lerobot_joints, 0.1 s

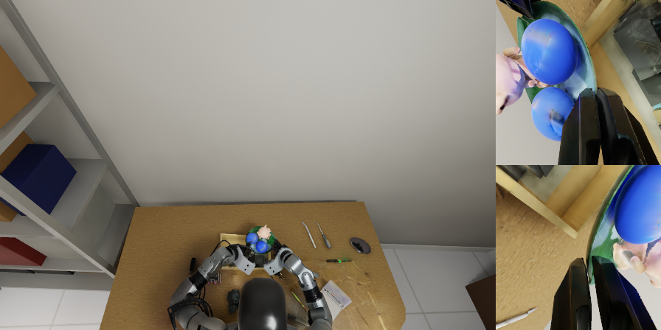R joints -42 -19 12 -12 -68 -21 74, 346 -51 115, 61 34 -71, 41 63 66, 5. L joints -48 52 -33 -11 23 -3 -55, 326 50 114, 43 -58 -70, -54 46 -71, 3. Camera -64 45 1123, 64 3 -76, 6 -100 1
{"right_j1.pos": -42.3, "right_j2.pos": -19.4, "right_j3.pos": 12.3, "right_j4.pos": -12.2, "right_j5.pos": -68.1, "right_j6.pos": -20.7, "right_j7.pos": 73.6, "right_grip.pos": 6, "left_j1.pos": -48.3, "left_j2.pos": 52.2, "left_j3.pos": -33.0, "left_j4.pos": -11.0, "left_j5.pos": 22.6, "left_j6.pos": -3.5, "left_j7.pos": -55.4, "left_grip.pos": 3}

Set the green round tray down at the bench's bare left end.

{"right_j1.pos": -41.9, "right_j2.pos": -19.7, "right_j3.pos": 12.2, "right_j4.pos": -12.2, "right_j5.pos": -68.0, "right_j6.pos": -20.8, "right_j7.pos": 73.1, "right_grip.pos": 18, "left_j1.pos": -48.2, "left_j2.pos": 52.2, "left_j3.pos": -33.0, "left_j4.pos": -11.1, "left_j5.pos": 22.4, "left_j6.pos": -3.5, "left_j7.pos": -55.5, "left_grip.pos": 0}
